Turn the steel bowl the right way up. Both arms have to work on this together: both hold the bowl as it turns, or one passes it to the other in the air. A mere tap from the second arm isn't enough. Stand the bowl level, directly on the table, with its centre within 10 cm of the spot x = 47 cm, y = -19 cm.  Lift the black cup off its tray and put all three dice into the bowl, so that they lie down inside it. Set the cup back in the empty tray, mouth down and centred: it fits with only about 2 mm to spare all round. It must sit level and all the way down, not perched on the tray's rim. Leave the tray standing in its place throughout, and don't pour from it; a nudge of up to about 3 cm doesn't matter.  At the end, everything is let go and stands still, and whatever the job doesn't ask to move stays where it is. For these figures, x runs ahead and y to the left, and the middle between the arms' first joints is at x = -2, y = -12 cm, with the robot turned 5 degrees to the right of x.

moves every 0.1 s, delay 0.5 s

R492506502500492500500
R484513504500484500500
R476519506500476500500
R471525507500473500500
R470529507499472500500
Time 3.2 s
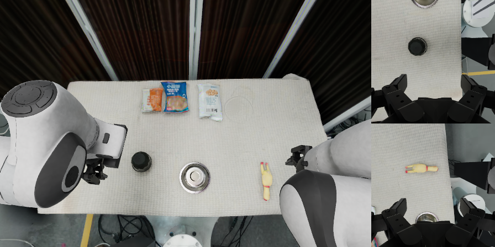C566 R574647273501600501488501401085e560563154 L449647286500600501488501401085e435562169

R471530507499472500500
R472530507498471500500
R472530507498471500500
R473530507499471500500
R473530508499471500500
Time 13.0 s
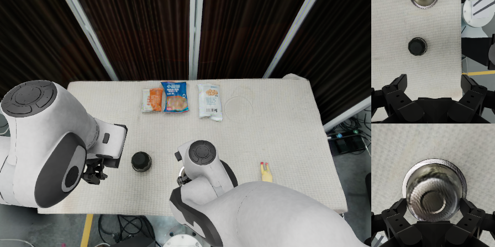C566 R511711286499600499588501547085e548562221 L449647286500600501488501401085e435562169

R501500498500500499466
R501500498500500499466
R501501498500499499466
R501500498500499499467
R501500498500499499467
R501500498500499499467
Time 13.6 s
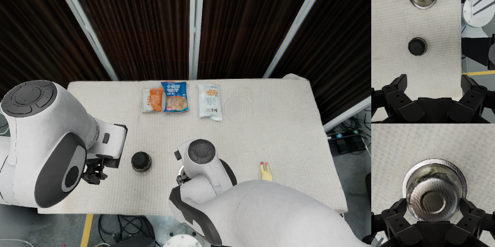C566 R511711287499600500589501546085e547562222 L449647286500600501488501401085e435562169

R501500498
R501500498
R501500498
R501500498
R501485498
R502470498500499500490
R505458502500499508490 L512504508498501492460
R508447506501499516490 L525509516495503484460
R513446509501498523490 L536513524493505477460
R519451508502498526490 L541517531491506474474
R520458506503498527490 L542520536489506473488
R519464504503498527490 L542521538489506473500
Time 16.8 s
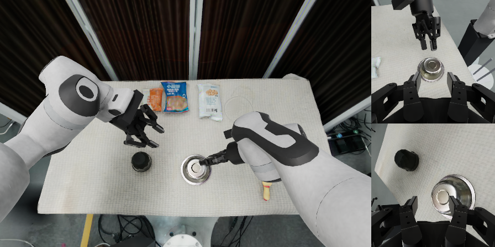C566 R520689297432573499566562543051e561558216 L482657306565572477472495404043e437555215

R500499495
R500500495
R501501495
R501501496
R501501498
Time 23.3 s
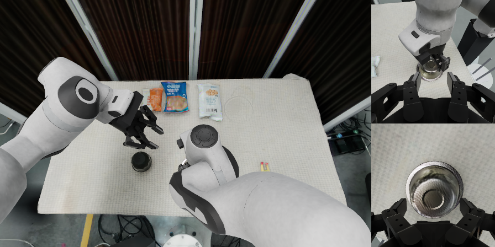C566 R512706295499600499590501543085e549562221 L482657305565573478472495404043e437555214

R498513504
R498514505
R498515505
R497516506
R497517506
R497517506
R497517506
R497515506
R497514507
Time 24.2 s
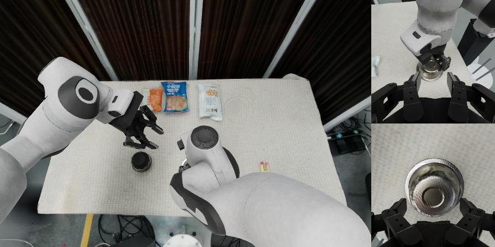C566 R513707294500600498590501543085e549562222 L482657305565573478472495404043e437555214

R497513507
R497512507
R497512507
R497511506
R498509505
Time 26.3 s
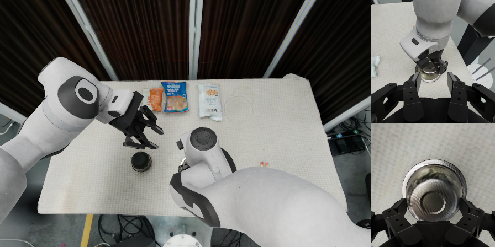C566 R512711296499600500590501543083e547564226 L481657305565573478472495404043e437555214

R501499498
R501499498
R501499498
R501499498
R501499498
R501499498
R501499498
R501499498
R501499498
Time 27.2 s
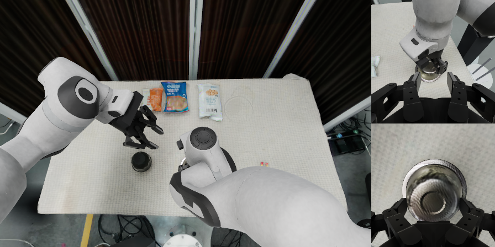C566 R512711296499600499590501543083e547564226 L481657305565573478472495404043e437555214

R501499498
R501494498
R501490498
R500485498
R499481500
R498482502
R497484503
R497487503
R498489503
R498490502
R498491502
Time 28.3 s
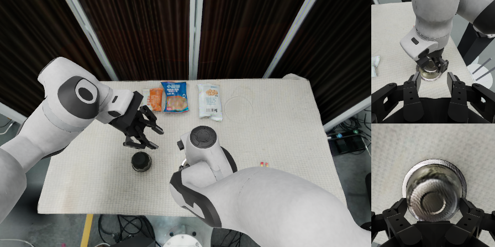C566 R513710294500600497590501543083e548564225 L481657305565573478472495404043e437555214

R499493501
R500496499
R501499497
R501501497
R500502497
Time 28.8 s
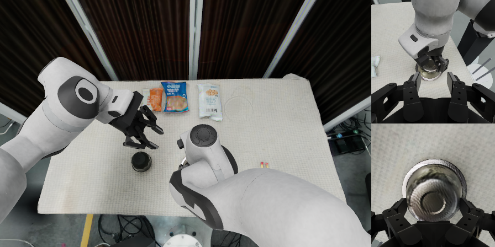C566 R513708295500600498590501543083e548563223 L481657305565573478472495404043e437555214

hold
hold
hold
hold
hold
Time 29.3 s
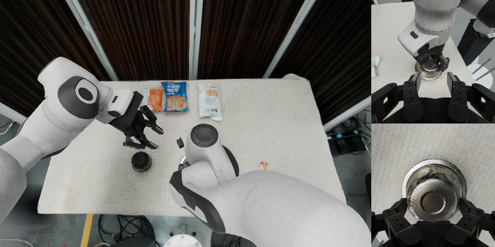C566 R513706295499600499590501543083e549562222 L481657305565573478472495404043e437555214

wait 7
R501488503501500503490
R502475504501500507490
R506469506501500514490
R510467507500500519490
R515471505500500522490
R516476503500500523490
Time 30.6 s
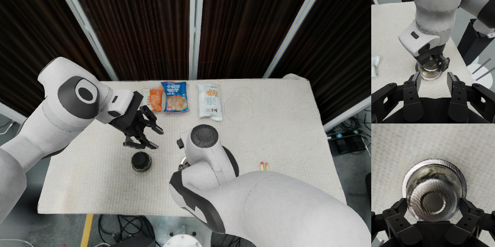C566 R512706295499600499590502543083e550562221 L481657305565573478472495404043e437555214

R514480502499499524490
R511481501499499524490
R509481502499499525490
R508480505499499525490
R508479508499499526490
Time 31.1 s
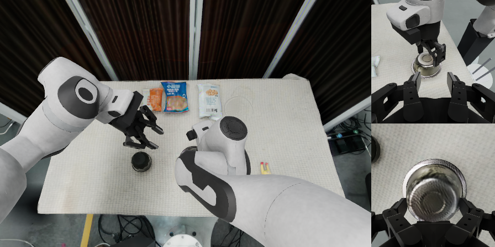C566 R514697299476597500588521542083e554559217 L481657305565573478472495404043e437555214

R508478510499499526490
R508478512499499527490 L511504508497501493500
R508479513499500527490 L523509517495503485500
R508482514499500527490 L531515525493505480500
R508486515499499526490 L533523533492506478500
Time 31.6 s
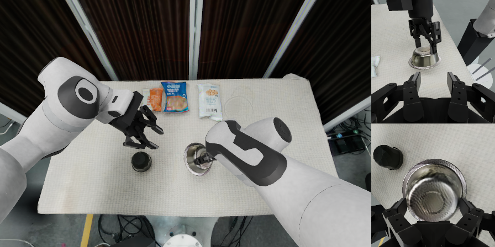C566 R519690300447585501577548543083e559558214 L481657305565573478472495404043e437555214

R509490515498499526490 L533529537491507478500
R509492516498498526490 L533530539491507478500
R510492516498498527490 L533528539491507478500
R511492517498498527490 L535526538491507477500
R511493516498498526490 L533523535492507478500
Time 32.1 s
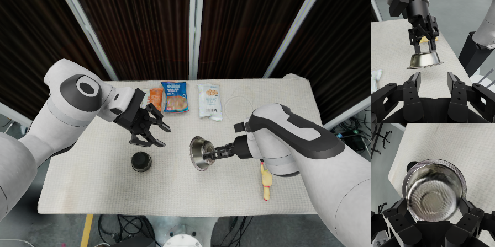C566 R523680302421562502556570544083e564558216 L489655307575561474470497405043e439557221

R510495515498498523490 L529521531493506481500
R508498513497498519490 L524518526494506484500
R505501509497498513490 L516513518496504490500
R504501508497498511490 L513510515497504492500
R504500506498498510490 L511507513497503493500
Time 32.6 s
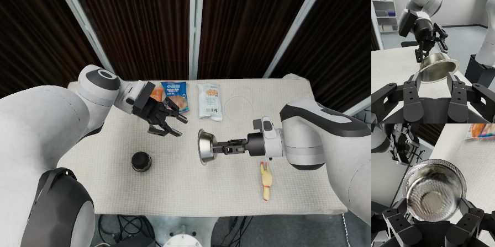C566 R526673305406533502530584545083e569562225 L502662318588532464463497407043e447568248

R504499505498498510490 L510506511497503494500
R505501505498498509490 L510507510497502495500
R505502505497498508490 L509509509497502495500
R504503505497498508490 L509509508497502495500
R504503504497497508490 L509510507497503496500
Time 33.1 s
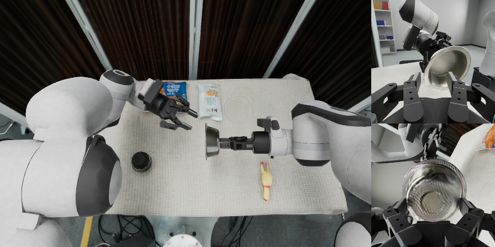C566 R529670308401514503513588545083e573568234 L510667326590512458458499409043e449582264

R504503504497497508490 L509510508497503496500
R503504504497497506490 L507509506498502497500
R502506503497498504490 L504508505
R501506503498498503490 L502507503
R501505502498498503490 L501506501
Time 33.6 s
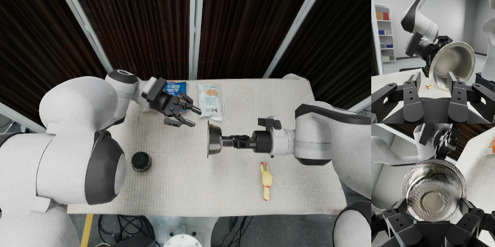C566 R530668309400505503506589546083e575570237 L513667329590504456456501410043e449588268

R501505501497498503490 L502505501
R501506501497498502490 L502505500
R501506501498498502490 L502505500
R501504501 L502504500
L501503500
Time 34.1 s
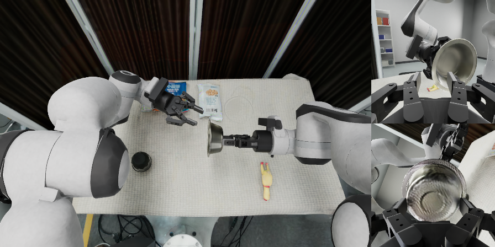C566 R531667309400502502502589546083e576571239 L514668330590500455455501410043e449592271

L501502500
R500497498
R500497497
R500498496
R500498496
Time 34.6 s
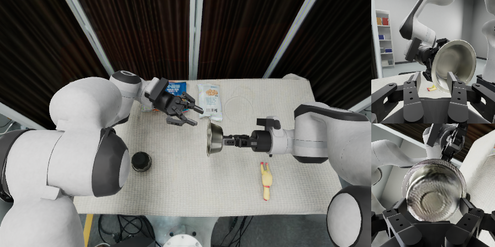C566 R531669310400498501499590544083e577574242 L515669330589500455455501411043e449592272

R500498496
R500498496
R500498496
R500498496
R500498497
R500498498
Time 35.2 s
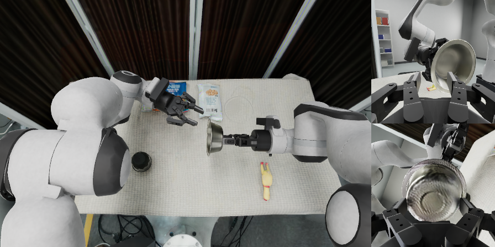C566 R531669311400498501499590544083e577574242 L515669331589500455455501411043e450593272

R500499498
R500500498
R500501498
R500502499
hold
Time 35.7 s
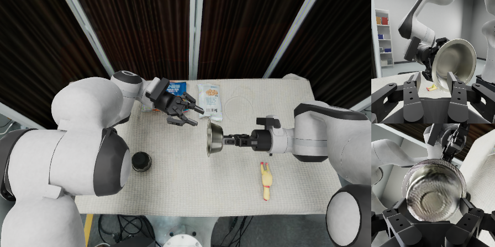C566 R531669310400498500499590544083e577574242 L515669331589500455455500411043e450593272

hold
hold
hold
L510499494
L518499489
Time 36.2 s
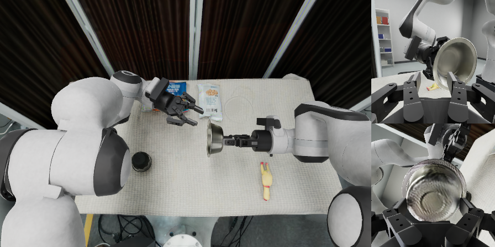C566 R531668309400498500499590544083e577574241 L515670331589500455455500411043e450593272

L519499489
L521499487
L520499489
L518498490500497500500
L517498491500496500500
L513498494500496499500
L511498495500496499500
L511498495500496499500
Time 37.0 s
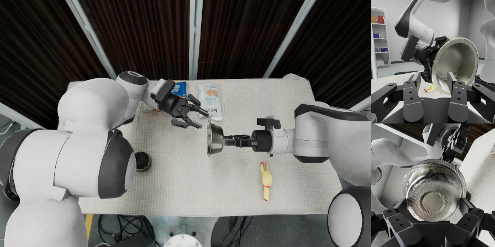C566 R531669310400499500499590544083e577574241 L520670328588500452452500412043e452593271

L511499495500496499500
L512498495500496499500
L512498494501496499500
L510498496501496499500
L507498497501496499500
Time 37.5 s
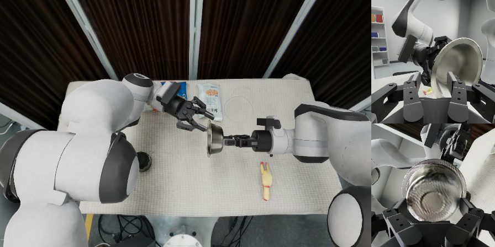C566 R531669310400499500499590544083e577574241 L524670325587501451451499413043e454591270

L505499498501496499460
L504499499501496499460
L504499499501496499460
L504499499501496499473
L503499498501497499488
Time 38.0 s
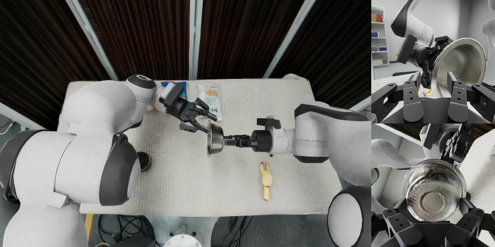C566 R531669310400499500499590544083e577574241 L527670324588501452452499412043e455590269

L503499499501498499490
L503499499500499499490
L503499499500500499490
L503499499
L503499499
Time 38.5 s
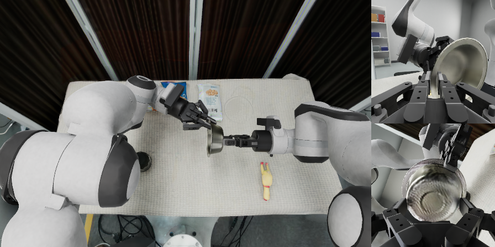C566 R531669310400499500499590544083e577574241 L527670324588501453453499412011e455589269

L503499499
L503499499
L503499499
L503499499
L503499499
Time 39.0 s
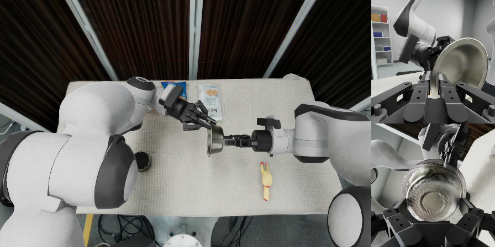C566 R531669310400499500499590545083e577574241 L527670324589501455455500411011e454588268

L503499499
L503499499
L502499499
L502499499
L502499499
R498500500499500500514 L502499499
L502499499
L502499499
L502499499
L502499499
L502499499
L502499499
L502499499
L502499499
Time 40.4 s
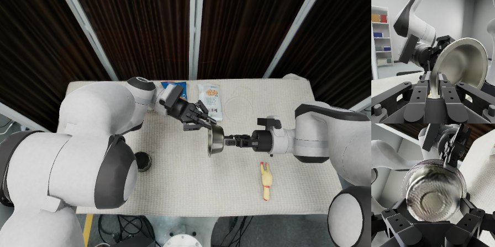C566 R531669310400499501499590545085e577574241 L527670324589501455455500411011e454588268

L502499499
L502499499
R513500499499500498500 L501499499
R528500499499500497500 L501499499
R543500498499500495500
R538500497499499496500 L499499500499500500491
R539500494498499490500 L496506503500500508491
R537499491498498483500 L493513505500499517491
R534499489498498477500 L492519506500500524491
R531497489498499473500 L492521502500501529491
R528495488498500472500 L491521500500502531491
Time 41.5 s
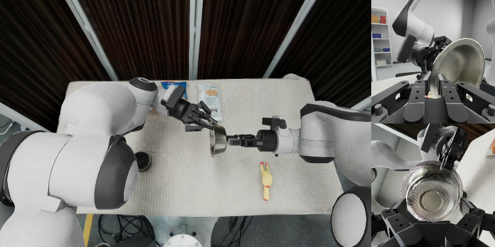C566 R537669310400502502503589545085e578573240 L529669323589500454454500411009e455588268

R524497485498500472500 L491521500500502532491
R523499482498500472500 L490522500500502532491
R523501481498500472500 L489523500500502532491
R524502480498500473500 L489523501500502531491
R524502481498501473500 L488524502500502531491
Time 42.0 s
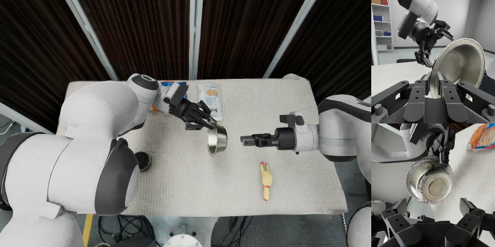C566 R550669310403524501522587545085e578568233 L529674325588517456457492410009e456586266

R525502481498501473500 L488524503500501531491
R525503481498501473500 L488523506501501532491
R525502481498501473500 L488522508501501532491
R524502481498501473500 L489521509501501532491
R524502482498501473500 L489521511501501532491
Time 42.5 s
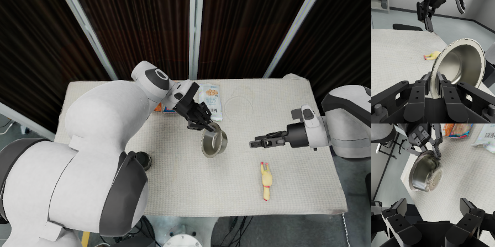C566 R558668307417556501551574545085e573560219 L529682325577546455462477411009e461582260

R523503482498501473500 L489522512501501532491
R524503482498501473500 L489524514501502532491
R524503482498501473500 L489526516502502532491
R525503483498501473500 L489529519502502532491
R525503483499501473500 L490531520502501532491
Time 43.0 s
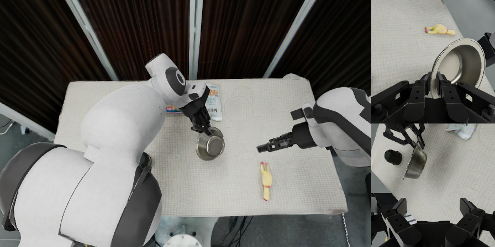C566 R567668304441581501573552544085e570556207 L527690324556570455472465411009e467581257

R526503483499501473500 L490534520502501533491
R527503482499501473500 L489537519502501533491
R521503484499501480500 L490536517501502526491
R515503487499501488500 L491533517501502519491
R511504489499501495500 L490528516501502513491
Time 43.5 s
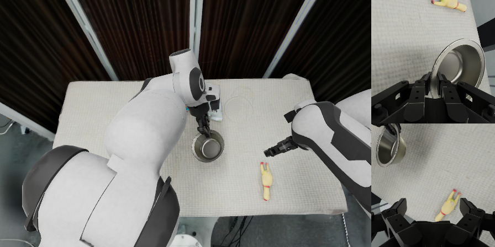C566 R576668301472596500586525544085e567555197 L525695324529584454485457411009e474583255

R510504490499502497500 L488519516501502510491
R510505491499502497500 L488514515501501508491
R509505491498502497500 L489511514501501507491
R506504492 L490509513501501507491
R503502495 L491510513501501507491
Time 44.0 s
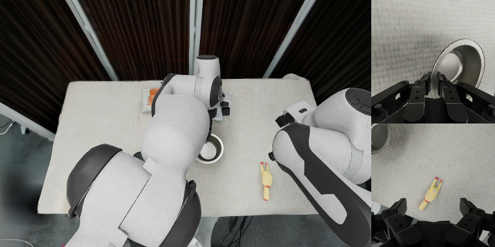C566 R581668299497600500590503544085e565554192 L526707325506589455496455411009e482592257

R501500497 L492511513502502506491
L492513513502502506491
L492514513502502506491
L492512514502502506491
L493510514502502505491
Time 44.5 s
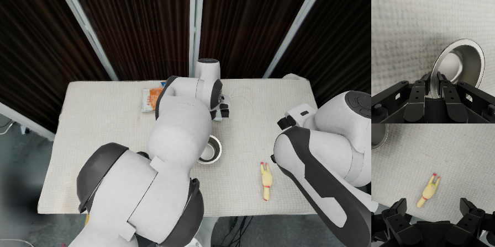C566 R583669297499600499590501543085e565554192 L525711326504589454497454411009e484595259

L493510514502502505491
L493510514502502505491
L493510514502502505491
L493510514502502505491
L493509514502501505491
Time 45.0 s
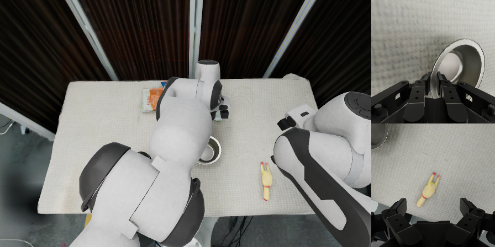C566 R583669296500600499591501542085e564554191 L524713326504589454498454411009e484596259

L494508512502501504491
L495506510502501503491
L496505508
L496505507
L496505506
L496505506
L496503506
L496501506
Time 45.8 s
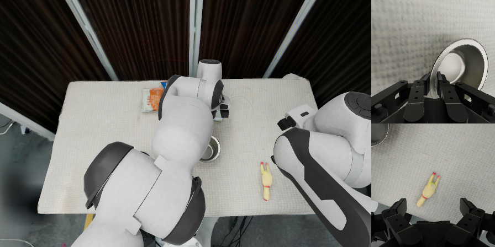C566 R583669296500600499591501542085e564554191 L524714327500589454498454411008e485598260

L496501506501500501522
L497501506501500501522
L497501505501500501522
L499500505501500501513
L501496504
L502493504
L502493504
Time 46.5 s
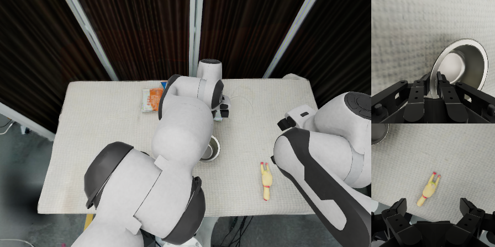C566 R583669296500600499591501542085e564554191 L523714328500589455498455411013e485599260

L501494502
L500496499
L500497497
L499498496
L499485503
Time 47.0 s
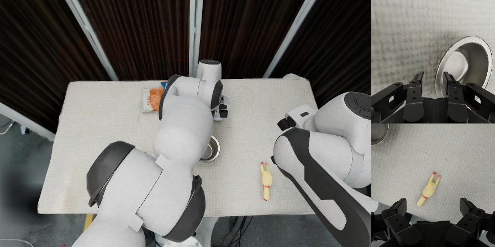C566 R583669296500600499591501542085e564554191 L522715329499589455498455411031e485600261

L499471510
L495457513
L491447514
L476445501
L463446487500500499500
L455460475502500498540
L453472466504500498540
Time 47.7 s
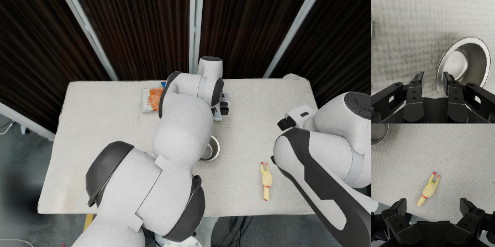C566 R583669296500600499591501542085e564554191 L522712331498590456499456410031e484599261

L453483461506501497540
L455492459509501497540
L456496458510502497529
L456497458511502497518
L469498465507503496506
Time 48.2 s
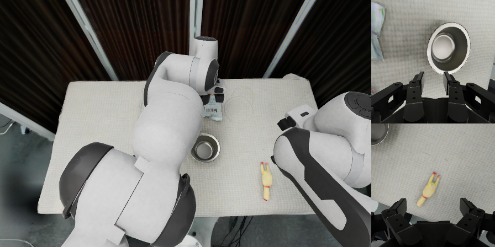C566 R583669296500600499591501542085e564554191 L513694334497591458500458409038e479589257

L469497467508503496500
L466497469509503497500
L461498469511502497500
L471498471508502497500
L470497469508502497500
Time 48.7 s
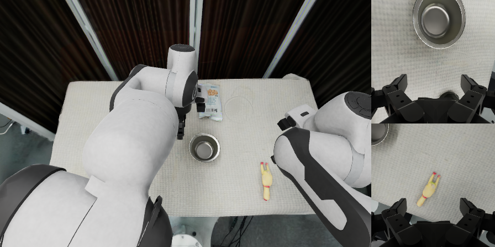C566 R583669296500600499591501542085e564554191 L496691325497595468501468405085e470573245

L468496468509502497500
L463496468511502497500
L473497471508501497500
L473496469508500496500
L471496469509500496500
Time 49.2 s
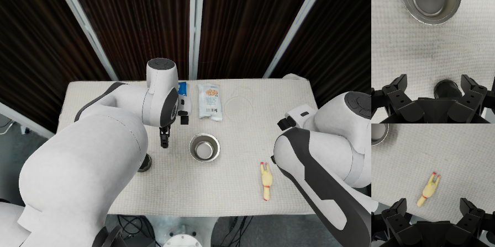C566 R583669296500600499591501542085e564554191 L483690318497598478500478402085e460564235

L468497470510500497500
L474497473509500497500
L479502475507499496500
L484507479506500496500
L486511483505500497500
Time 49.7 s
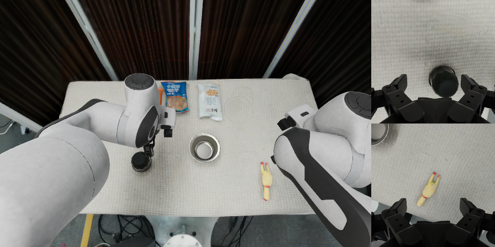C566 R583669296500600499591501542085e564554191 L471690312496599488498488401085e449558226

L488513485505500498500
L490511487504500498500
L494509490503500498500
L497509492502500498500
L498509494
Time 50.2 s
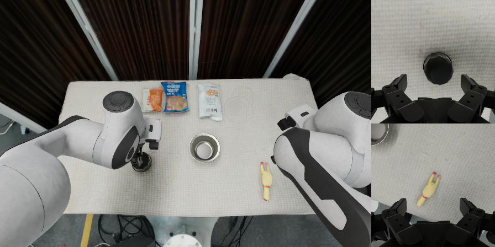C566 R583669296500600499591501542085e564554191 L462690306498600497498497400085e439556218

L499510495
L498512495
L498511496
L498510497
L498509497
